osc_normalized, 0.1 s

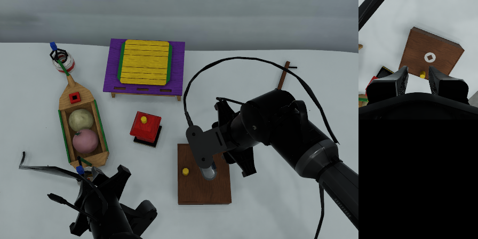R 346 -64 172, 5 14 -99, -91 -40 -10, 32. L 263 192 179, 63 46 -63, 74 -60 31, 25. Camera 163 18 791, 36 2 -93, 6 -100 0

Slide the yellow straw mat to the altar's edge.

[0.000, 0.000, 0.000, 0.000, 0.000, 0.000, 0.35, 0.023, -0.016, -0.003, -0.065, -0.004, 0.097, 0.35]
